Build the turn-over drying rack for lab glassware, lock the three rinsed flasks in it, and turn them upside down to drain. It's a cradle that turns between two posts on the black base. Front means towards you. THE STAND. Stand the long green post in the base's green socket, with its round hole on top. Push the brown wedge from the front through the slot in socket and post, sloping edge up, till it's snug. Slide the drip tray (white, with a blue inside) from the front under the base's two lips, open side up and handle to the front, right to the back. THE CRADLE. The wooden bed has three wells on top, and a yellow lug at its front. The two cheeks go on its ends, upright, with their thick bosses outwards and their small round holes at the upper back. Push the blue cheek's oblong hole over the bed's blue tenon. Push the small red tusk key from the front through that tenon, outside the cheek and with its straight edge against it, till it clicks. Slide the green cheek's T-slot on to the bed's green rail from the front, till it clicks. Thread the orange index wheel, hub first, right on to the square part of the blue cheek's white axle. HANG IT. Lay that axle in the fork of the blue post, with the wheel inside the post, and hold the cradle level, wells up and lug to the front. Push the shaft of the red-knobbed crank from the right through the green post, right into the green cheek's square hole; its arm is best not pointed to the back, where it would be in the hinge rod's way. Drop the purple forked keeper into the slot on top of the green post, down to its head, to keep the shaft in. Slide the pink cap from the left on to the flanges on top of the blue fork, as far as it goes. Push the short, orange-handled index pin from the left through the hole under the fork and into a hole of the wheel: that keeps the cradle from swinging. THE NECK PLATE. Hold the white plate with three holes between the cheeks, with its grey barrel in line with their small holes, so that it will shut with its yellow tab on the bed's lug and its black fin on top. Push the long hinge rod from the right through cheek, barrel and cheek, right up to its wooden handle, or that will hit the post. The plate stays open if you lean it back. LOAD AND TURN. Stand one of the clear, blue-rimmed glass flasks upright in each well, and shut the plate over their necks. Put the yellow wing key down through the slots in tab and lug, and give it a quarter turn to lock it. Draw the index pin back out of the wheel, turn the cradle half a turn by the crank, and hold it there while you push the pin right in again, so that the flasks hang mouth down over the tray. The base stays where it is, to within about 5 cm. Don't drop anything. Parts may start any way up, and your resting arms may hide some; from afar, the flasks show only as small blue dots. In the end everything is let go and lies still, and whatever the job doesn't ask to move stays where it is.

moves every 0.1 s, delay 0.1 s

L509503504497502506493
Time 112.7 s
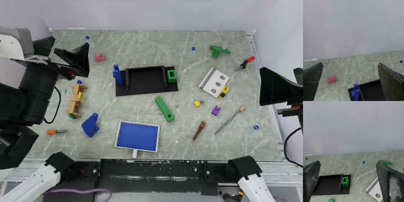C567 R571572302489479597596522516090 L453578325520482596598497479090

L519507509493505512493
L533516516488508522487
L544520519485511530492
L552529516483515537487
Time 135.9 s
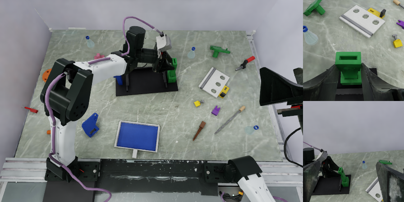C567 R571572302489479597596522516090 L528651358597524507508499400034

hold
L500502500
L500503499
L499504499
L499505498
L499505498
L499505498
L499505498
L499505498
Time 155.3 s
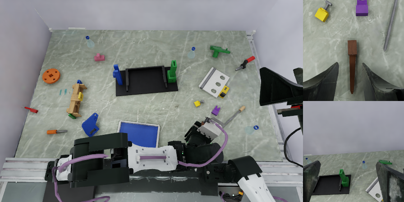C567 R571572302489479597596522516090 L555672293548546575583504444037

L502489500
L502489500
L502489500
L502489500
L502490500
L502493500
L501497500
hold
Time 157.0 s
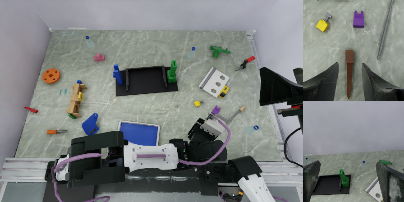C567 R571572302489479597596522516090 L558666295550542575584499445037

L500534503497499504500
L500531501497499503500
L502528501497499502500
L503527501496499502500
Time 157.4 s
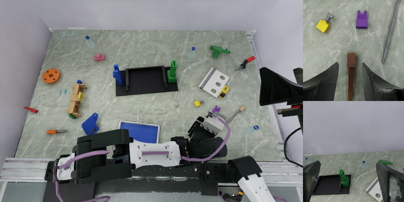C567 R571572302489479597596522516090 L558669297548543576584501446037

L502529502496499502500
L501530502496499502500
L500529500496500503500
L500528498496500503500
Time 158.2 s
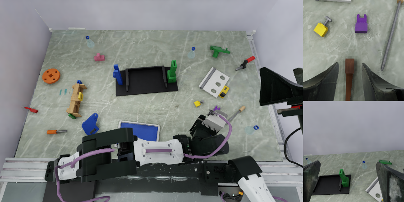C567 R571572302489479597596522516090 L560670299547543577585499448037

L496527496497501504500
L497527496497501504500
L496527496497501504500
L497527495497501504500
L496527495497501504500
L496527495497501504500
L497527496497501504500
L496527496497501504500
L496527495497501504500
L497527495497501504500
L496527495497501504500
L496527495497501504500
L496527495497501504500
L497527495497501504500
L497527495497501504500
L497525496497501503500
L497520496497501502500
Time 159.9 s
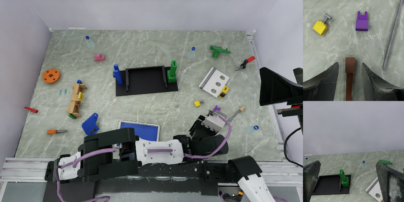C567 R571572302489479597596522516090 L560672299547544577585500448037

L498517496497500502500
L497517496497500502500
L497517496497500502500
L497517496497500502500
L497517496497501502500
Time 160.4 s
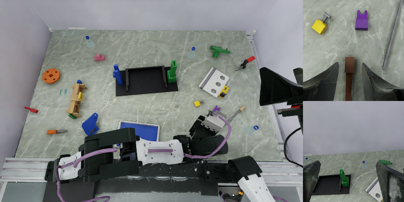C567 R571572302489479597596522516090 L560673299547544576585500448037

L497517496497501502500
L497517496497501503500
L497517496498500503500
L497517497498500503500
L497517497498500502500
L497517497498500503500
L497517497498500503500
L496517497498500503500
L497517497498500503500
L497517497498500502500
L497517497498500502500
L497517497498500503500
L497517497498500503500
L497517497498500503500
L497517497498500503500
L497517497498500503500
L497515497498500502500
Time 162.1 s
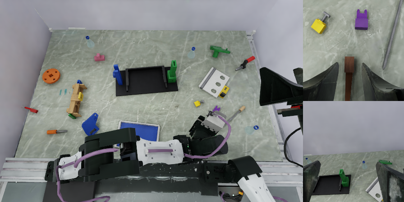C567 R571572302489479597596522516090 L560674299547545576585500448037

L498510497
L499505497
L499502498
L499502497
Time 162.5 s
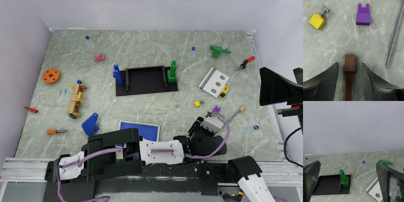C567 R571572302489479597596522516090 L559676299546546576585500448037

L499502498
L498503497498501501500
L498504496498502501500
L497504496498502501500
L497503497
L497503497
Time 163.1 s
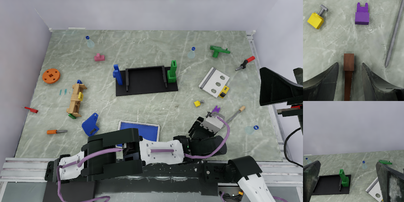C567 R571572302489479597596522516090 L560677299547546575585500447037

L496503498
L496503498
L496503498
L496503498
L496503498
L496503498
L496502499
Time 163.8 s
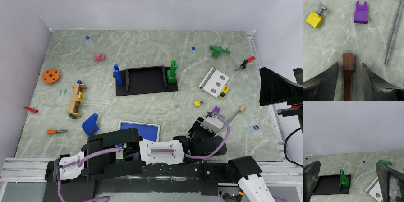C567 R571572302489479597596522516090 L560677298547547575585500447037

L498500499
L499498500
L499498500
L499498500
L499498500
L499498500
L499498499
L499498500
L499498500
L499498500
L499498500
L499498500
L499498500
L499498500
hold
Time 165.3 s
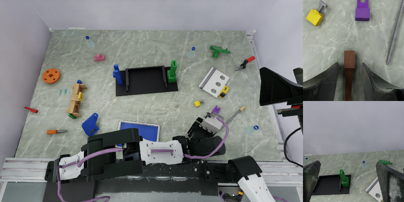C567 R571572302489479597596522516090 L559678298547547574585500447037

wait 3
L500500500
L500501500
L501501500500500500464
L501501500500500500464
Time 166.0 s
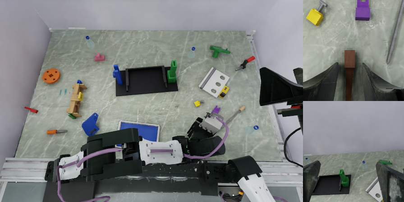C567 R571572302489479597596522516090 L559678298547548574584500446031

L501501500500500500476
L501501500500500500485
L501501500500500500485
L501501500500500500485
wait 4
L505483501500500498490
L509465502501500497490
L508454502
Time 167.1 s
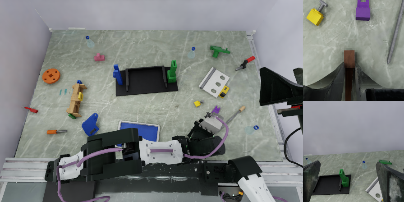C567 R571572302489479597596522516090 L558678298547548574584501446016

L509443503501501496490
R496501501503498496489 L500436515499505500490
R492502501506495492489 L490436526497510504490
R479510514509490482480 L467449536494517512490
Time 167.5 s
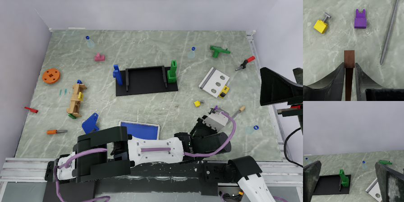C567 R571572302489479597596521516084 L559667299548550572583500445016

R468516525512485472487 L450461539492523518490
R458521534516481464479 L441466532491530518490
R452524538519479459487 L438471521490535517490
R450527534523477457480 L438472509490539512490
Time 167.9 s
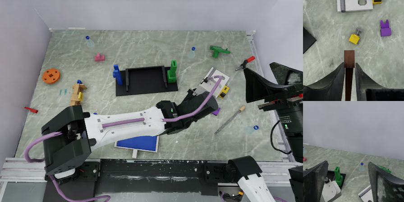C567 R563580310471478593596497529061 L543652315551561561575504434016

R451527527527476457488 L440469500491542507490
R452528517532475458480 L441466490492542502490
R452530510535474460487 L444464483494542497490
R452535502538472462490 L452465476496540493490
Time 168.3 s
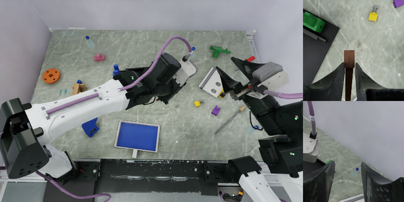C567 R550595321444484581578457545038 L522641321561570538553501415016

R453538495540471464500 L458468472497538491490
R454538484542470467500 L469473470499533490490
R455538475544469470500 L476477471500529489490
R458533465545470475500 L486485475500523490490
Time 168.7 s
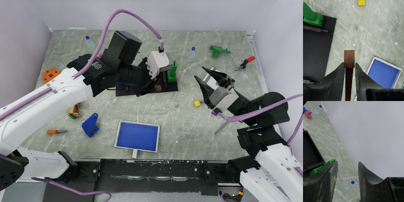C567 R537613323420491559544423547033 L506630318573566519528495404016

R461530460545471480500 L493488482500518490490
R465521460541474485500 L501493488500513492490
R467515463538476489500 L504497491500510495490
R470504474530483494500 L505498493501508496490
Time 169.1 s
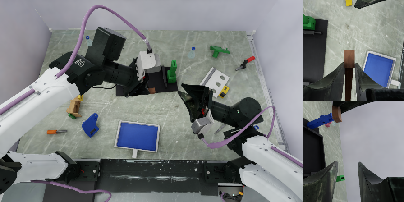C567 R525627314405496532514405528033 L502627315579560509516493402016

R472499483522489497500 L505498495501506497490
R477496492514495499500 L505498496502505497490
R482493499509498500500 L504498496501505497490
R490492505506502501500 L504498497501505497490
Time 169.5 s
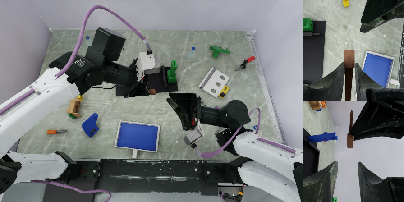C567 R515630307401496516506401512033 L502627314580560507514492401016

R495491508505503501500 L505497497502505497490
R498491507504503501500 L504497497502504497490
R499492506503502501500 L504498498502504497490
R499492505503502501500 L504498498502504497490
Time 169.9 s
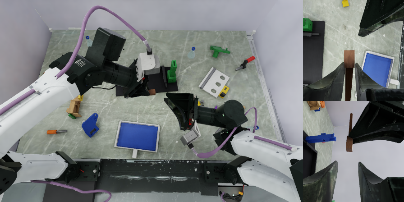C567 R514629308402496517505401509033 L502627314580560506514492401016

R499493505 L505497498502504497490
R499493505 L505496499502504497490
R499493504 L505496499502504497490
R499493504 L505496499502504497490
R499493504 L505496499502504497490
R499493504 L505496499502504497490
R499493504 L504496499502503497490
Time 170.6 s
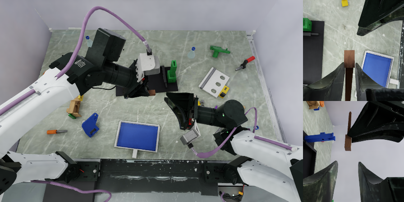C567 R514629308402496517506401509033 L502627313580560506513492401016

R499494504 L504497500502503498490
R499496502 L503497501
L503498501
L503498501
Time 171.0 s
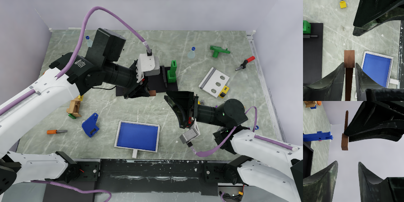C567 R514628309402495518506400507033 L502627313581559504511492401016

L502498501
L502498501
L502498501
L502498501
L502498502
L502498502
L502498502
L502498502
L502498502
L502499502
L502499502
L502499501
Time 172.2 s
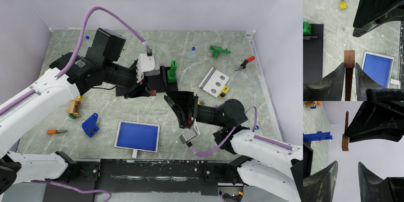C567 R514628309402495518506400507033 L502627313581558504510493401016

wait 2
R496501502498499500500
R493502503497499500500
R490502504496499500500
R492504504495499500500
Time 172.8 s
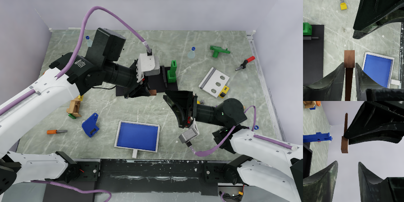C567 R512627309402495517506400507033 L502626313581558504510494401016

R493504504494499500500
R493505505493500500500
R491505505493499500500
R492506504493500500500
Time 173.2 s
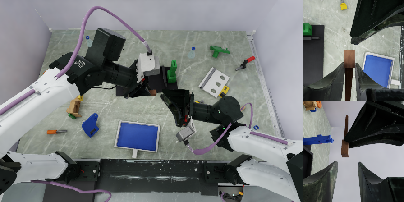C567 R510627310401495516506401509033 L502626313581558504510494401016

R496506504494500500500
R499504502495500500500
R500503502496500500500
R500503502497500500500
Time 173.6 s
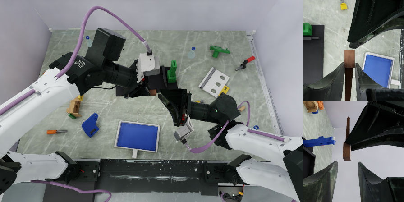C567 R508628311401496516506401512033 L502626313581558504510494401016

R500503502497500500500
R500503502497500500500
R500503502497500500500
R500503502497500500500
R500504501497500500500
R500503501497500500500
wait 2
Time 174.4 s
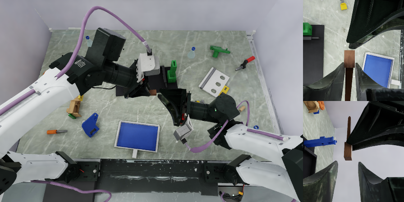C567 R508629311401496516506401513033 L502626313581558504510494401016

hold
R496501501498500501500
R494501502
R492500503498501501500
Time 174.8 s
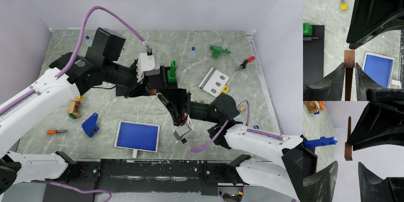C567 R508629311401496516506401515033 L503626313581558504510494401016

R492499503
R492497503
R493499503499501500500
R493500503
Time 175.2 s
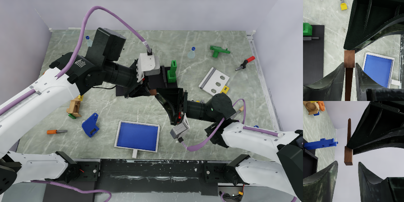C567 R505629312401496516507401516033 L503626313581558504510494401017

R495500502
R497503501
R499504501
R499504500
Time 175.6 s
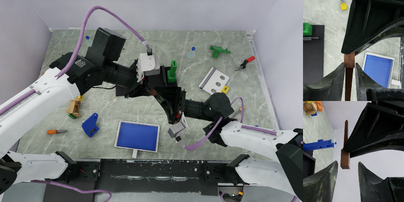C567 R504628313402495517508401515033 L503626313581558504510494401017

R499504500
R499505500
R500505500
R500505500
R500505500
R500504500
R500504500
R500504500
R500504500
R500505500
R500504500
R500503500
R500503500
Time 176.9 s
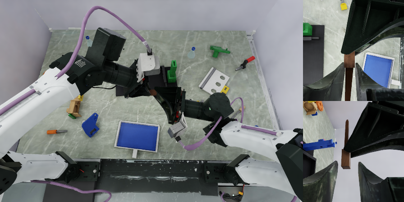C567 R504628313402495517507401515033 L503626313581558504510494401017

R500503500
R500502500
R500502500
R500502500
R500502500
R500502500
R500502500
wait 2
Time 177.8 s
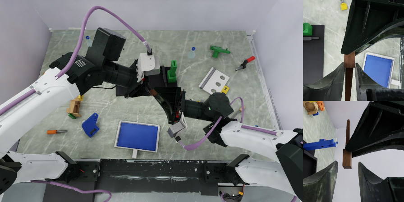C567 R504628313402496517507402516033 L503626313581558504510494401017

hold
R500501500500500500467
R500501500500500500467
R500501500500500500479
R500502500499500500488
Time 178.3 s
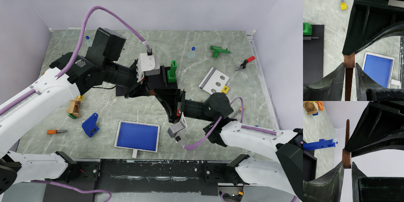C567 R504628313402496517507402516012 L503626313581558504510493401016

R500501500499500500488
R500502500499500500488
hold
hold
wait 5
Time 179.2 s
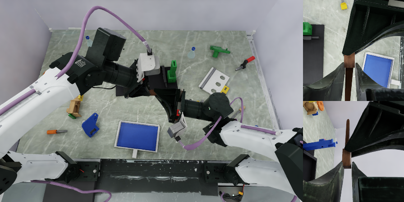C567 R504628313402496517507402516012 L502626313581558504510493401016

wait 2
L500500500500500499521
L500499500500500499521
L500500500500500499520
hold
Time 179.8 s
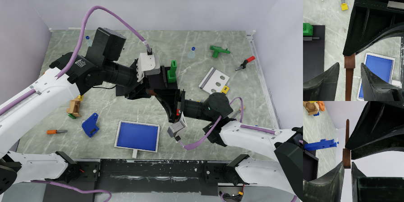C567 R504629313402496517507402518011 L503626314582558505510494401035

R500498499 L500501497
R500498499 L499501497
R500498499 L499501497
R500498499 L492492496
R500498499 L486482495
R500497499 L477476494
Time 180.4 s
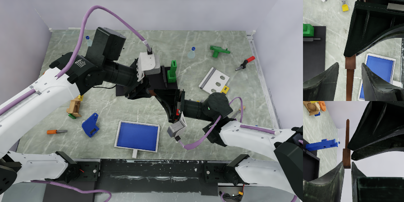C567 R504629313402496517507402519011 L503625314582557505510495401036

R501497499 L471475492
R501497499 L465479492499500500500
R501497499 L463482493498499499500
R501497499503500500490 L458492509498492495500
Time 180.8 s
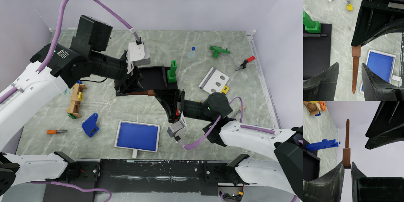C567 R504630313402497517507402519011 L496618316582556508513496401036

R501496499503500500490 L455501523498486490500
R503513498495503498490 L450506534500481486500
R506529497486506495490 L450509539502479483500
R507539500476512496490 L448503539506478481500
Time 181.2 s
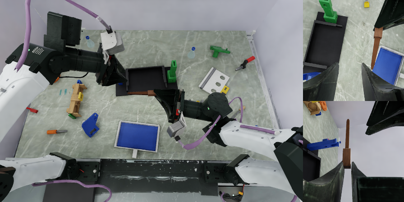C567 R504631313402498518506402521011 L480619326583550523530494405036

R509545504468517497490 L447498537510477480500
R511544509463524500490 L442495530512478481500
R515546512460529501490 L439494525514478481500
R521549511459533503490 L438494515516480483500
